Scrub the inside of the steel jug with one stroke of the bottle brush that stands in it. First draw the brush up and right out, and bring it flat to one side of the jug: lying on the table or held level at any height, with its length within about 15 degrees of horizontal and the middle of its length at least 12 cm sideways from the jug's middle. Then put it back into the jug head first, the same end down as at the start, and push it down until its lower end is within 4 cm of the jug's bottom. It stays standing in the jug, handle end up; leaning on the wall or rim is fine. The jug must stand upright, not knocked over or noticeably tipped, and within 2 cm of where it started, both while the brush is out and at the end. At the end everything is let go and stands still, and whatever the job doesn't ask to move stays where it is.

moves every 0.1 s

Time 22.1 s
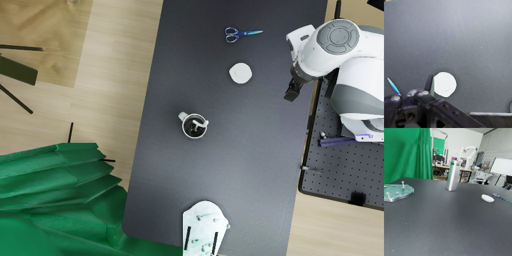C587 R577725296512599498459503409091e685637269

R487498494500500501500
R474496487499500502500
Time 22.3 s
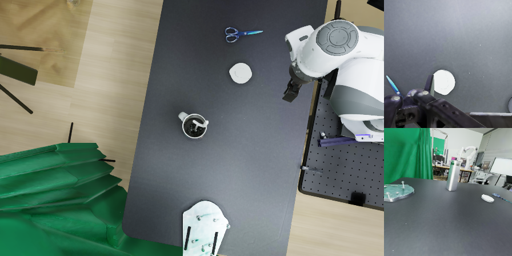C587 R576725296511599498459503409091e684637269

R466497483499500502492
R467498485499501502492
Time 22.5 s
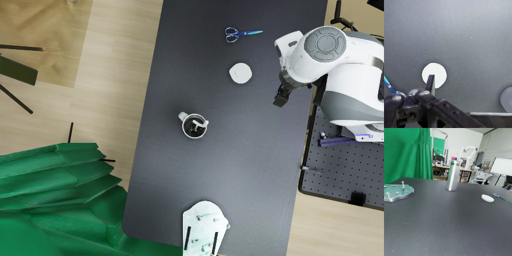C587 R569724292510600497459501409089e679636271

R470497486499501502494
R470497484499500502495
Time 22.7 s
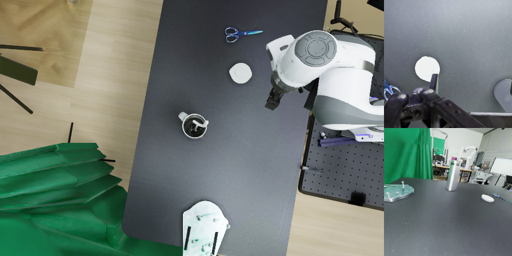C587 R561724288507600496458500409083e673636271

R468499484499500502495
R469500485499500502495
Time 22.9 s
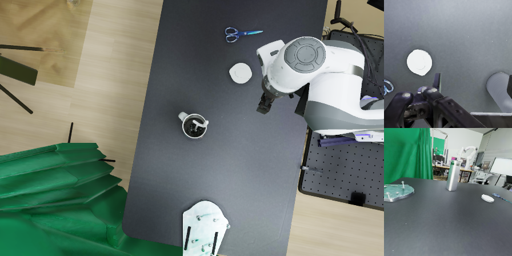C587 R554724285506600496458499409077e669636272

R470501486499500502496
R469500485499501503500
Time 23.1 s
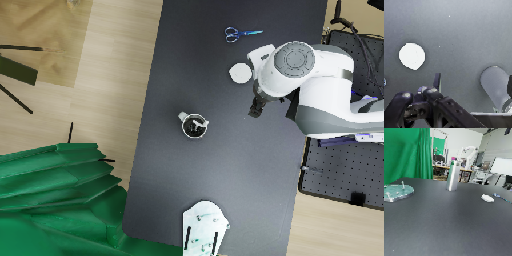C587 R548724282504600495458497409075e664636273

R469502485
R469503485499500502495
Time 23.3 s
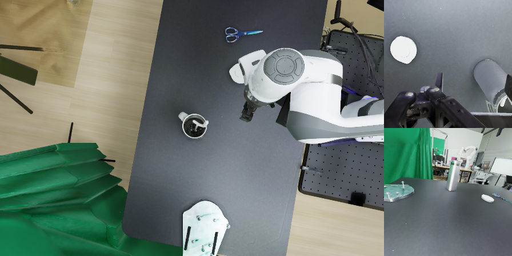C587 R541724279502600495458496409072e659636273

R468503485499500502495
R470503485499500503500
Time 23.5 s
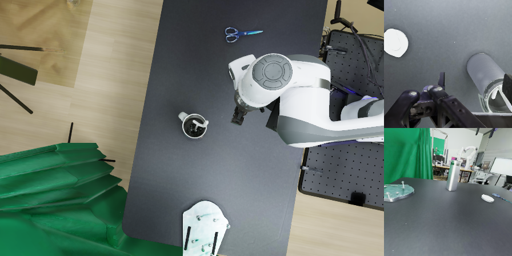C587 R536725277501600494458495409068e655637274

R470504485
R470505486499501502500
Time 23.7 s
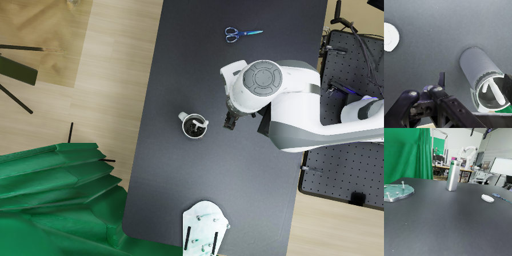C587 R529726273499600493458493409068e649638274

R471505487499501502500
R483503492
